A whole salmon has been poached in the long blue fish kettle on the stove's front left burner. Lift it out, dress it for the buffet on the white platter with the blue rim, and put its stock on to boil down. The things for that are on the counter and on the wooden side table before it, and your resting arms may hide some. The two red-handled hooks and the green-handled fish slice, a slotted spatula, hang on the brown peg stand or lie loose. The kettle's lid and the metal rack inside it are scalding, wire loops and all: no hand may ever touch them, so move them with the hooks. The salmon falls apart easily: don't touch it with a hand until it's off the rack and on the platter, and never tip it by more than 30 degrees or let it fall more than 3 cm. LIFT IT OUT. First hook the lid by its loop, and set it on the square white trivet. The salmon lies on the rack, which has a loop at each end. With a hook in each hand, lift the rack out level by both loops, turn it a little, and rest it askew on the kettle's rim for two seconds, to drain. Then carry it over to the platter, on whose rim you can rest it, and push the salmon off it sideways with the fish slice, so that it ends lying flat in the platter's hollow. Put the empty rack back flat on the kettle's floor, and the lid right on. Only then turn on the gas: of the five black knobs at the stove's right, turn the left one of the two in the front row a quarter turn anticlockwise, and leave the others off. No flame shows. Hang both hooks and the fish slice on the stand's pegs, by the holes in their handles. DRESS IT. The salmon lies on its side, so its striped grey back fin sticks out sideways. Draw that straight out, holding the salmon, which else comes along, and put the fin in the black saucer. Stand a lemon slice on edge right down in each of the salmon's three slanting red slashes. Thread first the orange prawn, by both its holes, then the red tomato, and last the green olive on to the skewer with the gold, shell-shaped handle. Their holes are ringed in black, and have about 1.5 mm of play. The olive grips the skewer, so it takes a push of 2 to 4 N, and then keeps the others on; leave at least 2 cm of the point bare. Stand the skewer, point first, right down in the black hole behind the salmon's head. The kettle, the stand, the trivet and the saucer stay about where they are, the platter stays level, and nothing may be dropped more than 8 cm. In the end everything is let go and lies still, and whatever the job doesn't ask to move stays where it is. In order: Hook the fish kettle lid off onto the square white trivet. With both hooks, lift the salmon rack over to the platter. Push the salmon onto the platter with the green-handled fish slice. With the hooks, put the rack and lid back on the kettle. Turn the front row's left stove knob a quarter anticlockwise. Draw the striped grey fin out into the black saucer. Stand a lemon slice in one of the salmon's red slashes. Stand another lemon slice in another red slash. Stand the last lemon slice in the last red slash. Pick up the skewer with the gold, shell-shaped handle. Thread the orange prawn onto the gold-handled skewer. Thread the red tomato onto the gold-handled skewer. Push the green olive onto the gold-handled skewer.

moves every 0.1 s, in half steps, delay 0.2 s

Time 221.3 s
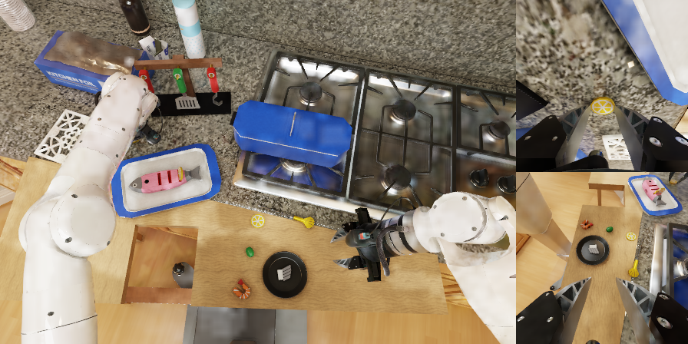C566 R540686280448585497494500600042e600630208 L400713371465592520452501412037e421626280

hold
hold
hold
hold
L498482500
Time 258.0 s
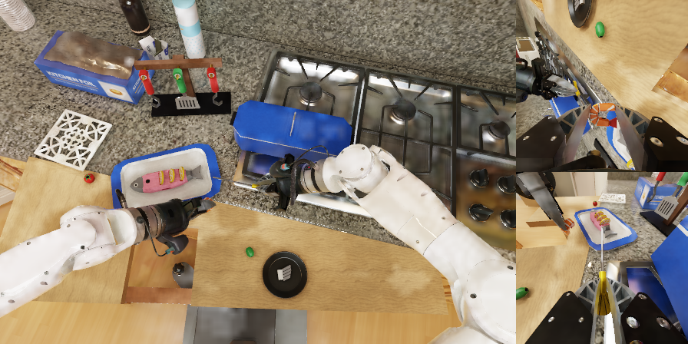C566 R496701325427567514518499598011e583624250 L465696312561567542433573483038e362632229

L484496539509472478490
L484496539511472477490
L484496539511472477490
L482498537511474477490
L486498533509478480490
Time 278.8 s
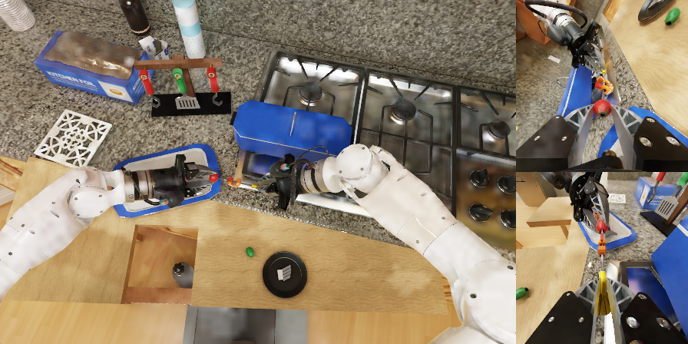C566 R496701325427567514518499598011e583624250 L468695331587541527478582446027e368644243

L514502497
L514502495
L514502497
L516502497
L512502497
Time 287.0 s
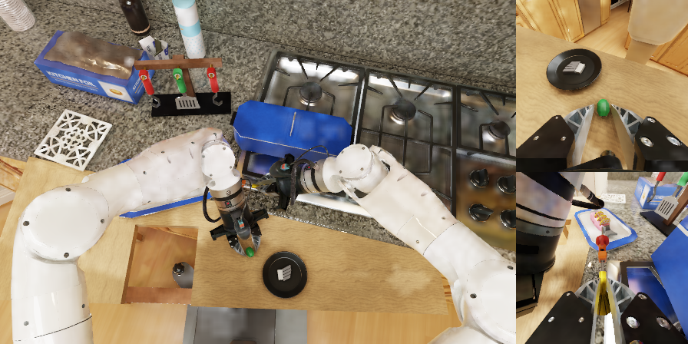C566 R496701325427567514518499598011e583624250 L491713284524578442408500462023e422619279

L500502498500500500492
L500502498500500500492
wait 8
L498484498
L498466498
L489456519510490493490
L476456537519482489490
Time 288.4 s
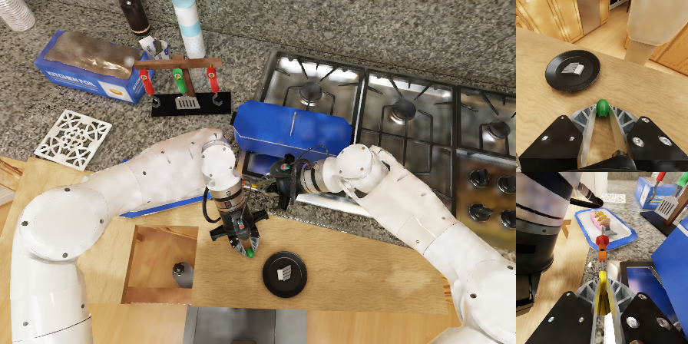C566 R496701325427567514518499598011e583624250 L491711283523578442407500462018e420617278

L464468544525478487490
L466480540525478487490
L462486538525478487490
L464486540527478487490
L464486540525478485490
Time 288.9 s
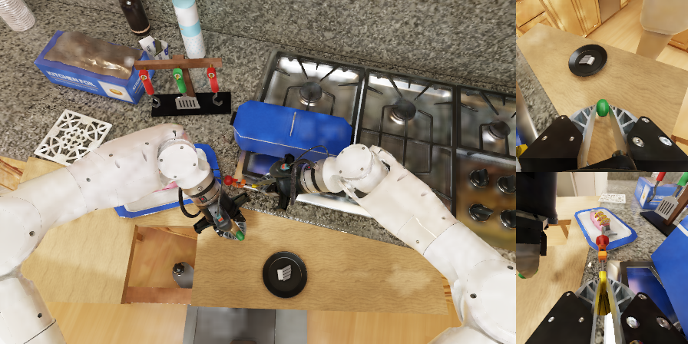C566 R496701325427567514518499598011e583624250 L484703294541584464416518448018e403609270

L466486540525478485490
L464488542525476487490
L466486540525476485490
L466486540527478485490
L466486540527478487490
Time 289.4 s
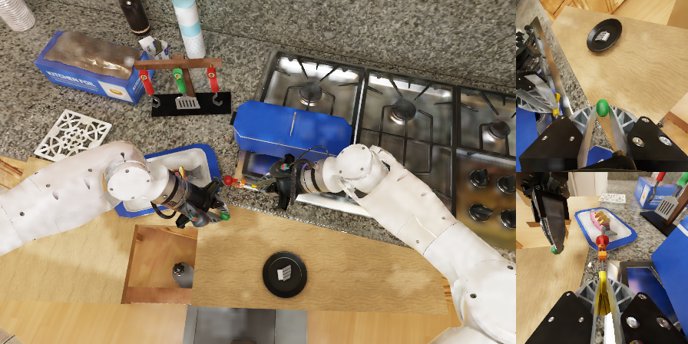C566 R496701325427567514518499598011e583624250 L474700307556582495433543439018e384608256

L466484540525476485490
L466486540525476485490e447550441
L466486540525478485490
L470486540525478485490
L470488538523478487490
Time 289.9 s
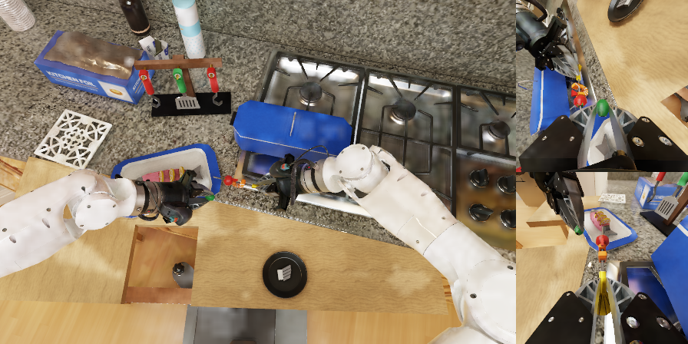C566 R496701325427567514518499598011e583624250 L464696319564571528453566441018e369617241

L475492529519482487490
L479494523515486489490
L485498523516486491490
L493498520514486491490
L499500514512490493490
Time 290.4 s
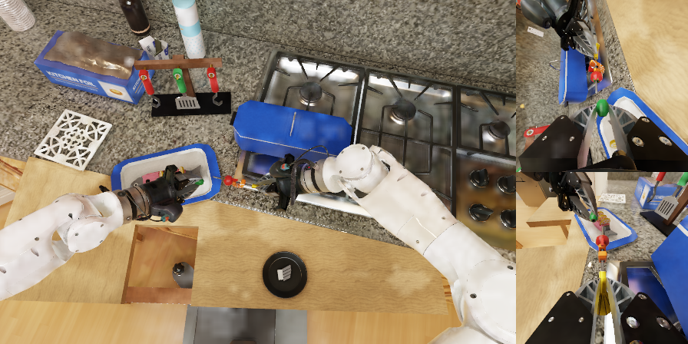C566 R496701325427567514518499598011e583624250 L458694327565557550470580448018e363626232

L499500510508492496490
L504504502
L512504497
L516504497
L516502497
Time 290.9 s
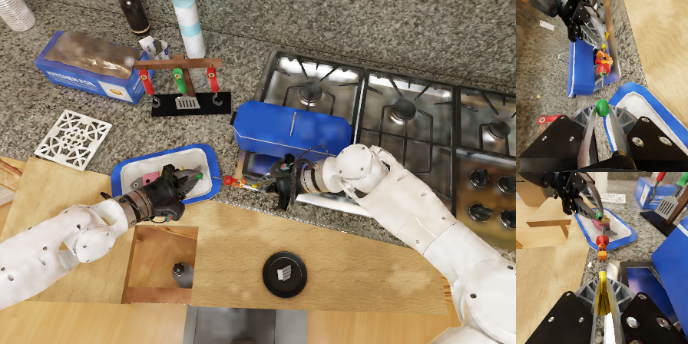C566 R496701325427567514518499598011e583624250 L457693331562549561478586453018e363628231

L508500498
hold
hold
hold
L504502506
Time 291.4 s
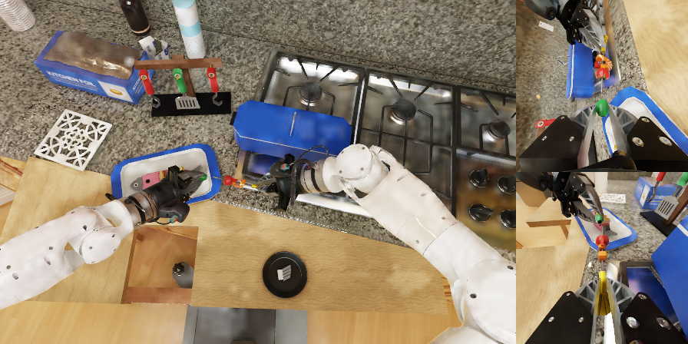C566 R496701325427567514518499598011e583624250 L460694331563549561478586453018e363627233

L507504510
L505504510
L504502506
L506502502
L508502500
L510502497
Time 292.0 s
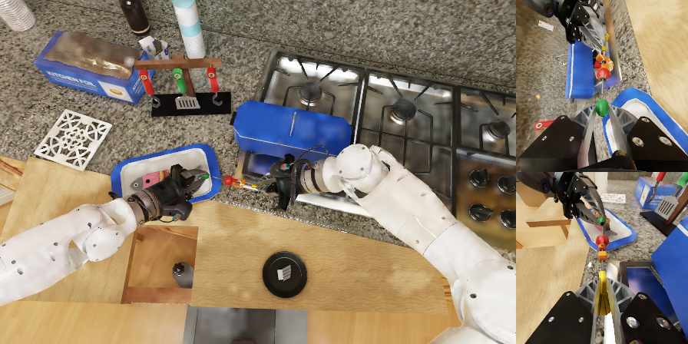C566 R496701325427567514518499598011e583624250 L461694332563549561478586453018e364626235

L510500497
L508500500
L506500500
L506500500
L510502497
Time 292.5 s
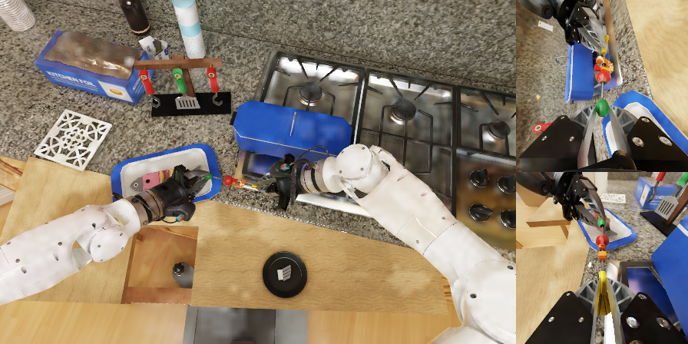C566 R496701325427567514518499598011e583624250 L463695332562549561478586453018e365625237

L512502497
L514502497
L514502497
L512502497
L512502497
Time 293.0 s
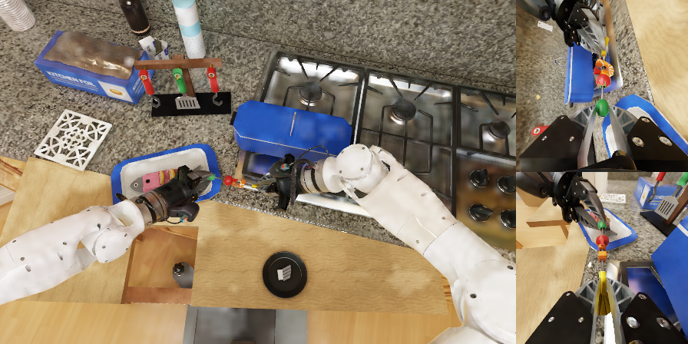C566 R496701325427567514518499598011e583624250 L465695332562549561478586453018e366625239

L514502497
L516502495
L518502495
L518502495
L516502495
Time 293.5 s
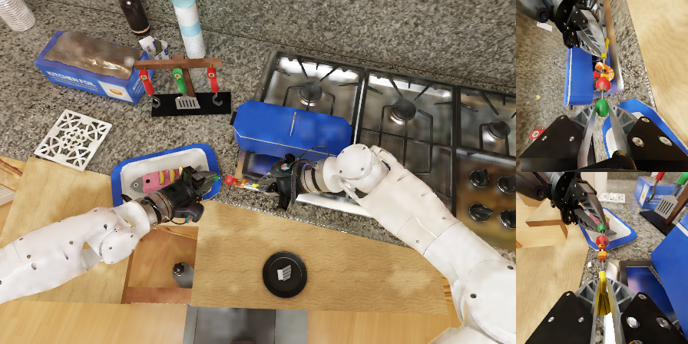C566 R496701325427567514518499598011e583624250 L468696331562549561478586453018e367624241

L516502495
L518502493
R498498498 L518502493
R496498496 L522502491
R494496496 L500500500500500500490
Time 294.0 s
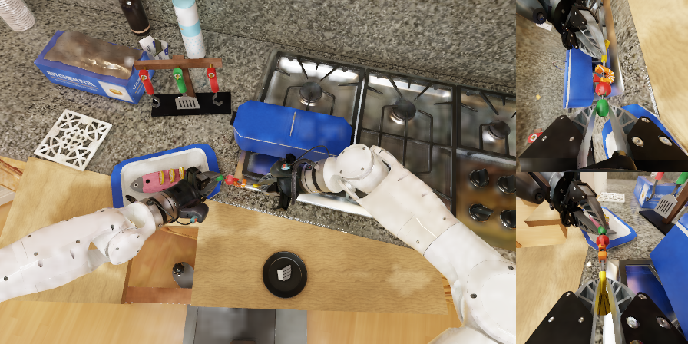C566 R497701326427567514518499598011e583624250 L470696332561549562478586453018e369623244

R492496496 L500500500
R492496498
R496498498
R496498496
R496498496
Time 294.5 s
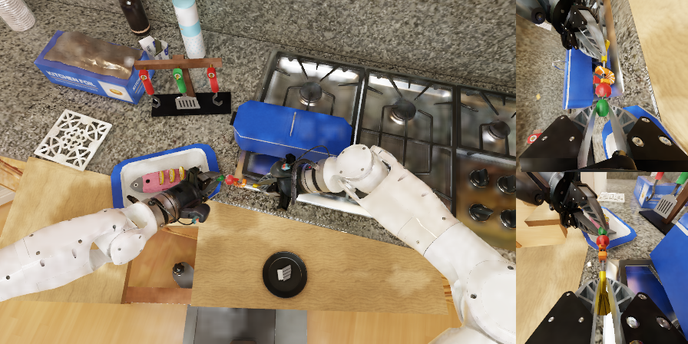C566 R497701326427567514518499598011e583624250 L470697332561549562479586453018e369623244

R496498496 L504498496500502500490
R496498496 L508496492500506500490
R496498498 L512496491
L514498493
L514500497
L514502497
L514502497
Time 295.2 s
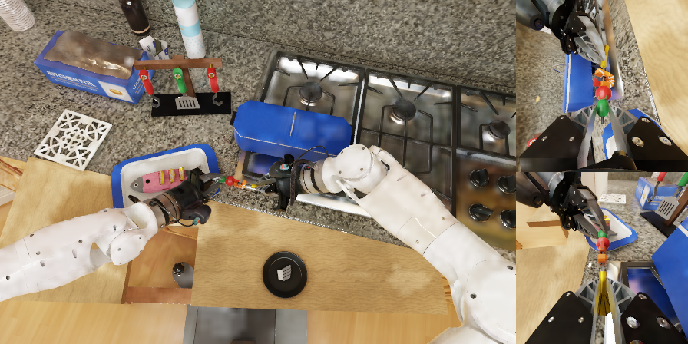C566 R496701325427567514518499598011e583624250 L472696331563549560477586454018e369623244

L514502495
L514502495
L514502495
L512502497
L510500497
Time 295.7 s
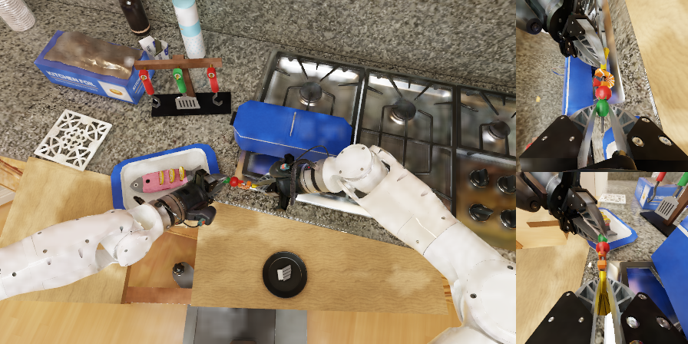C566 R496701325427567514518499598011e583624250 L475697330562549561477586454018e371623247

L508500498
L508500496
L508500496
L508500496
L508500496
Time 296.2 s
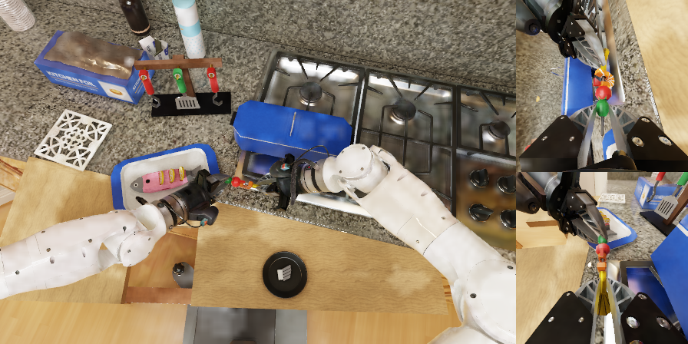C566 R496701325427567514518499598011e583624250 L476697330562549561477586454018e371622248

L508498496
L506498496
L506498496
L508498496
L506498496
L506498496500502498521
L506498496500502498521
L502500500500500500515
hold
L496502502
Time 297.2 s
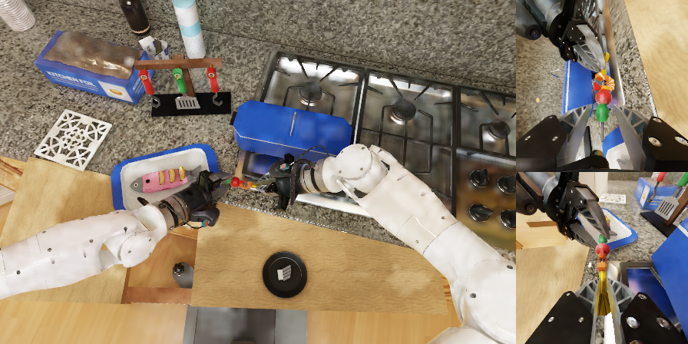C566 R496701325427567513518499598011e583624250 L477697329563549560478586454037e371623248

L496502502
L496502502
L484494495
L471486485
L461474474
L452468468
R494496500504496496491 L445472473498500498500
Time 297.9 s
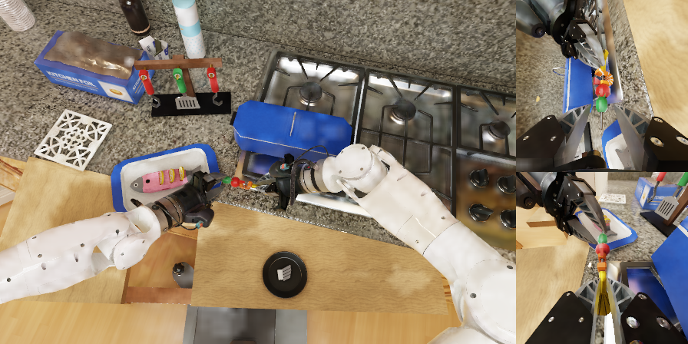C566 R496701325427567513518499598011e583624250 L472695328562549561478586453038e368624242

R486492501510490491491 L441476477496502496500
R480488501512488491491 L443480485
R476484503514488491491 L439482489498502496500
R472482505515486489491 L435486489496502496500
R468480504517484487491 L428484494498500496500
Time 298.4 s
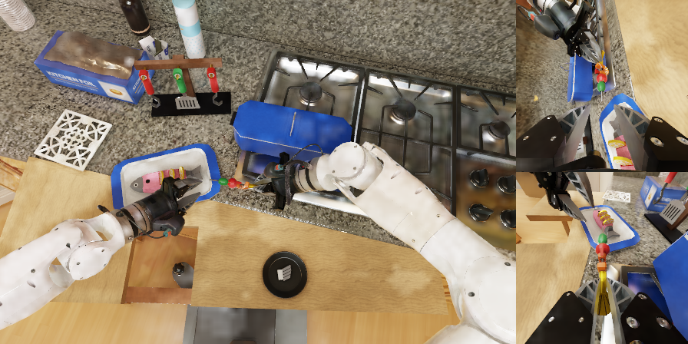C566 R494700325430570513512493599011e582622251 L458690321564550558478584451038e360635220

R482486503512490491490 L456486500
R482486503512490493490 L454488500500500498500e503510472
R476486503515486489490 L442490493498502498500e504510466
R468480502517482487490 L422494494494500496500
R480486503512490491490 L454494498
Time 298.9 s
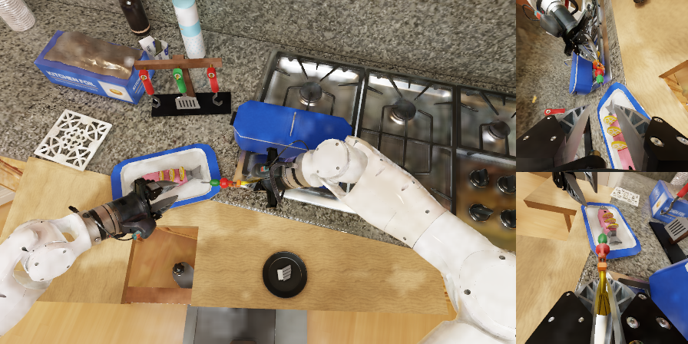C566 R488697326435575515500480598011e578618253 L444688319567550556480584449038e360646207

R482486503512490491490 L450494503
R476486503513486489490 L442494493498502498500
R468480504517484489490e481488513 L424494498496500496500
R480486503512490493490 L452496500
R480486501510490491490 L450498503496498498500
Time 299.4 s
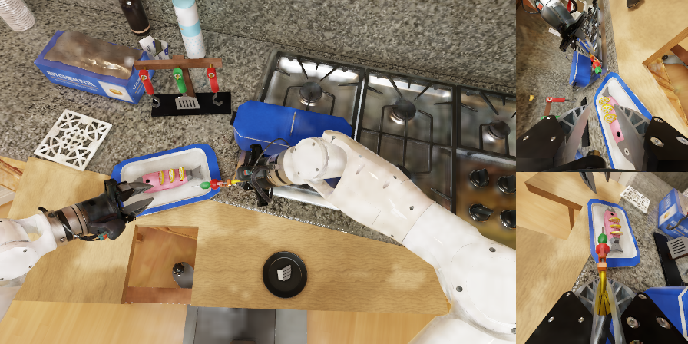C566 R482694327441579517486469594011e574614256 L429687317569550553481582446038e361649201

R476486503515486487490 L440498497496502496500e498484500
R470480504517484487490 L420498502496500496500e496480502
R480486503512490493490 L448500503
R480486503512490493490 L450500503498500500500
R476484503515486489490 L442498497496502498500
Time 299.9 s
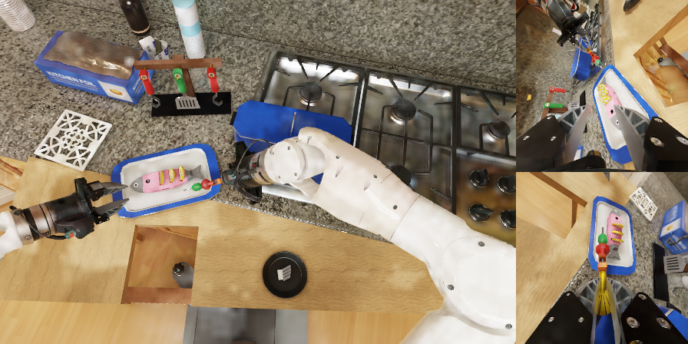C566 R477690328446582520473461588011e569611258 L414686317570550551484581443038e361647200

R470480502517482487490 L422498500494500496500
R480486503510490491490 L450498503
R474482503513488489490 L452500502
R464476508523480483490e468482510 L446498499498502498500
R454470506527474481490e462478510 L456500502
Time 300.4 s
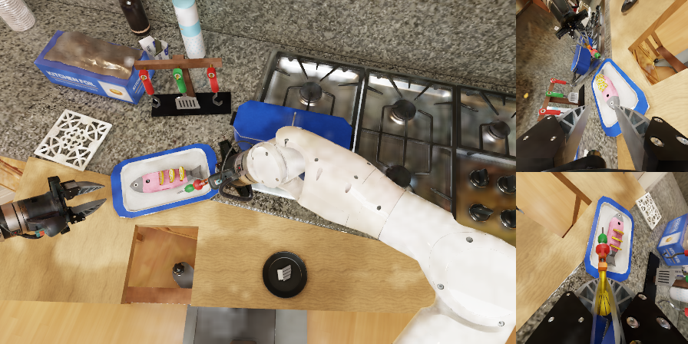C566 R472688328450584523461455581011e565607260 L401686316572550549485579441038e360645202

R456472504525476481490 L482502503
R456470504525476481490
R456470504525476481490
R456470506527476481490
R456470508527476481490
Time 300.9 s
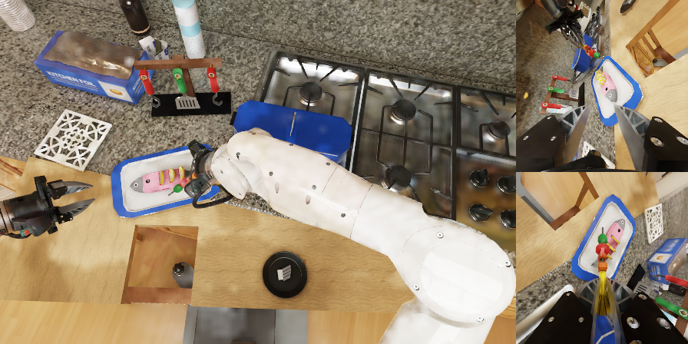C566 R461681330460585533437448558011e554600262 L394686316572550548486579440038e360644204

R454472506525476481490
R456472506527476481490
R458472506527476481490
R456476506525476481490e458488498
R456478506525476481490e456490500
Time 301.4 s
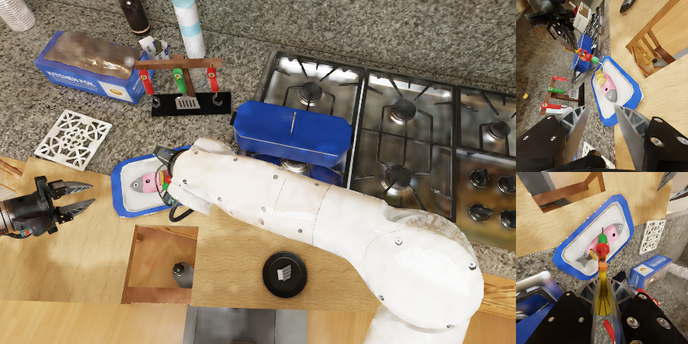C566 R450674331467583545418451529011e541593261 L395686316572550548485579440038e360644204

R454478506525478481490
R454480504527476481490
R456480506527476481490
R458484506525478481490
R454484506525476481490
